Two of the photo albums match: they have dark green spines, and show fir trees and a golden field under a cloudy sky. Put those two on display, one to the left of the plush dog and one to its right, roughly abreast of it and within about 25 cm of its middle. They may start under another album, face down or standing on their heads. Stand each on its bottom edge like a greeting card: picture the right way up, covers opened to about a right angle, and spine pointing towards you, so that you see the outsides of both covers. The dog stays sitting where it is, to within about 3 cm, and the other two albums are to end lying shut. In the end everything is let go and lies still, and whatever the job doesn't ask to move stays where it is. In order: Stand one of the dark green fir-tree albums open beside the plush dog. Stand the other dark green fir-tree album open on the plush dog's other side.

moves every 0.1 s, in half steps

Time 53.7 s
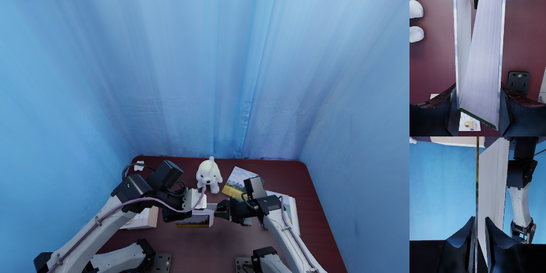C546 R498675316418558506498507400013 L476662312554584505498507400041

R491530511497506492500
R495530510497506492500
R499532508497508492500
R503530508499508492500
R503530506499506492500
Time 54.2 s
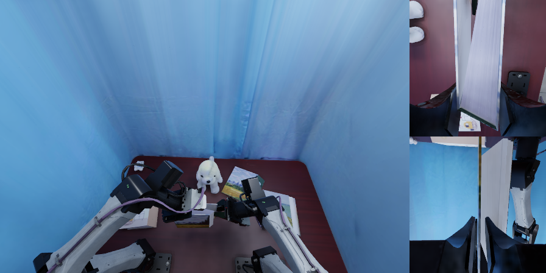C546 R496676316418557506497507400013 L476662311554584505498507400041

R503528506499504492500
R503528506499504492500
R503524506499504492500
R503516506499504494500
R502508504
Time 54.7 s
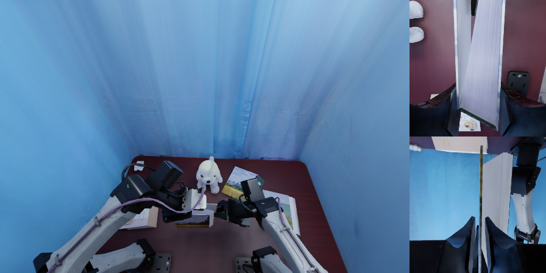C546 R497679317421560508495507400013 L476662311554584505498507400041

R500504502
hold
hold
hold
hold
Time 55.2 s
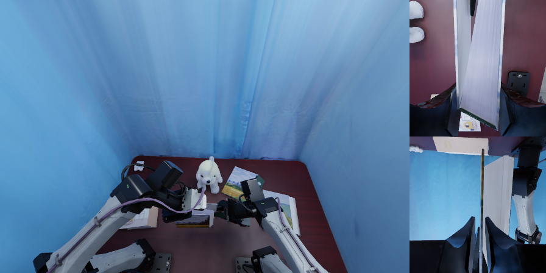C546 R497679317421561509495507400013 L476662311555584505498507400041

R500500498500498500487
R500500498500498500487
R500500498500498500495
hold
hold
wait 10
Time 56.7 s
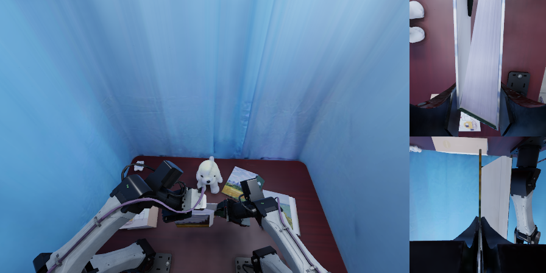C546 R497679317421561508495507400002 L476662311555584505499507400041

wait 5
L500500500500502500505
hold
hold
hold
hold
L500500500500500498514
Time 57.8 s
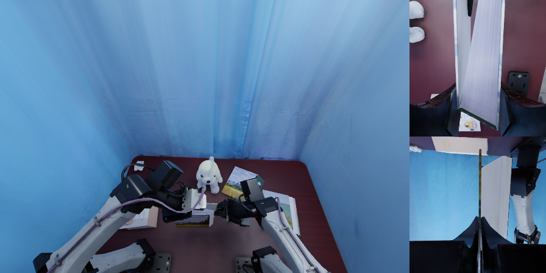C546 R497679317421561508495507400002 L476662311555584505498507400042

L500500500500500500508
L498500502500500500505
R498492500 L496502504
R498490500 L494506505
R498490500 L496506502
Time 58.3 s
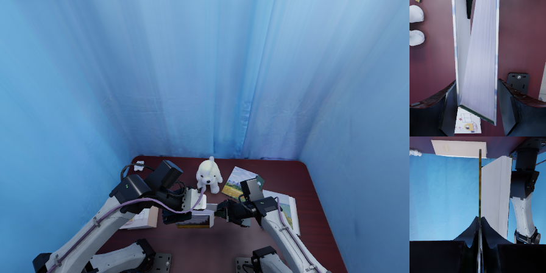C546 R497680317422562507495506400002 L477661311556583504497507400049

R498490500 L496506502
R498492500 L496506502500498502513
R498492500 L496506502500498502513
R498492500 L496506502500498502509
R498492500 L496506502
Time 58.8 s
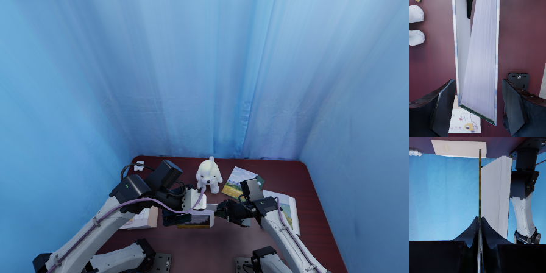C546 R497680317422562507495506400002 L477661311556583504497507400062

R498492500 L496506502
R498492500 L496506500
R498496500 L498504500500500502507
R498500500 L498500500500500502507
R498518502 L498494500500500502505
R498532504 L498486500
R500550504 L498480500
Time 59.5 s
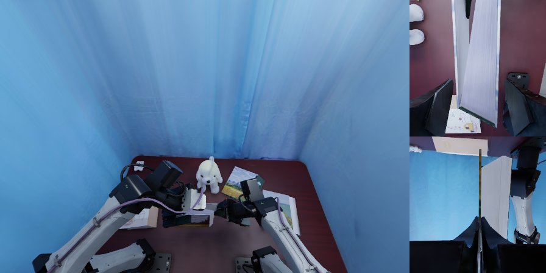C546 R497680317421561508496508400002 L477661311556583505497507400069

R502566502 L498472498
R504564502 L500470496498498502494
R505554506498498498498 L499472490494498505494
R509536507496496496498 L503474488492496505482
R510524505493494495498 L507474483490494505486
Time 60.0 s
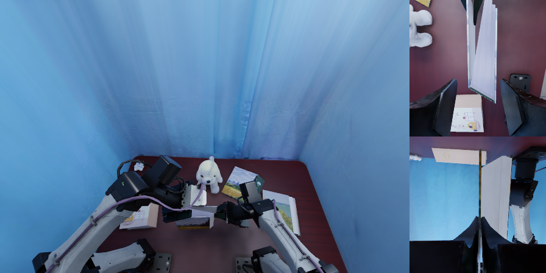C546 R497688318422562507497507400002 L478655312558581506498509400054

R514514501489494493498 L512478481486492505478
R514502499489494493498 L515482483484492505486
R516502497487492489498 L523492488483490508480
R519510492483492487498 L525498490483490508488
R519516490483494487498 L523500490485490507492
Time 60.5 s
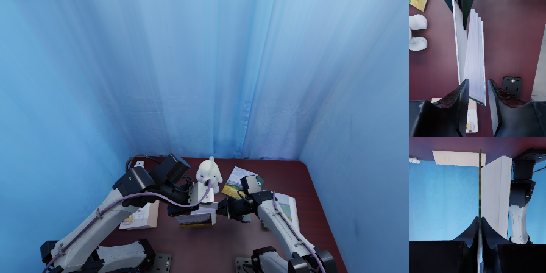C546 R499686320424564503501506400002 L483654311556583502500503400025

R519520488483496487498 L520500494487490507500
R519524486485496487498 L520498496490490505500
R519524490485496487498 L520498498490492505500
R519526492485498487498 L520498498492492505500
R519526492485498487498 L522496500492492503500
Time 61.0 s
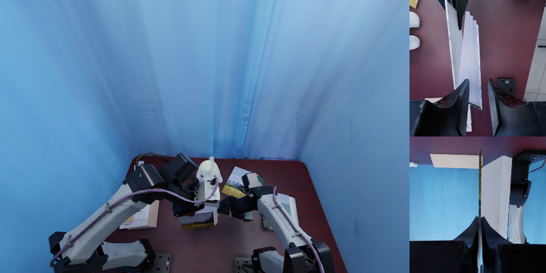C546 R501686321425566499504503400002 L486655310553585500503498400025

R519526492485498485498 L524496500494494503500
R517526490485498487498 L520494502496494500500
R515524489487500489498 L516492503
R513524485487500489498 L512490503
R513524487487500489498 L512490501
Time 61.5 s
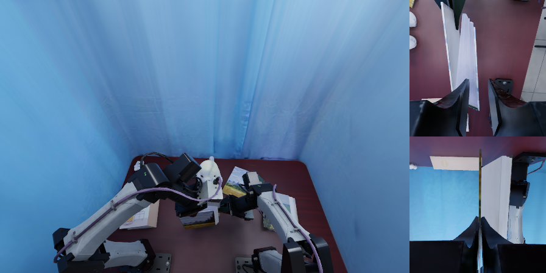C546 R501687321426567498505502400002 L487656310552585499504496400025

R511524487487500489498 L512490501
R511522487487500489498 L510492501
R509520489489502491498 L506496501
R507514491492502495498
R505508493494502497498
